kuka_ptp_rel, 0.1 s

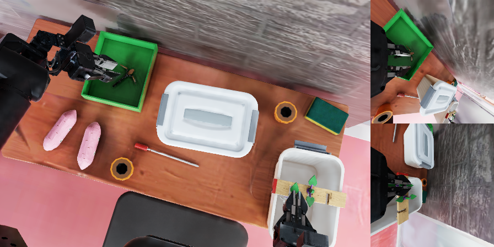R joints 62 -25 5 -139 -16 10 -20, 247 -226 181, 88 5 -46, 5 -100 0, 6. L joints -13 43 -19 -80 11 32 -65, 447 302 103, 20 -66 -72, -80 -53 26, 30. Camera 203 27 1049, 17 5 -99, 27 -96 0

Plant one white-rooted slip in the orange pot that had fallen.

R: PTP_REL {A1 2.49, A2 0.32, A3 -1.04, A4 -2.24, A5 0.57, A6 -0.02, A7 0.43}
R: GRIP(0.0)
L: GRIP(30.7)
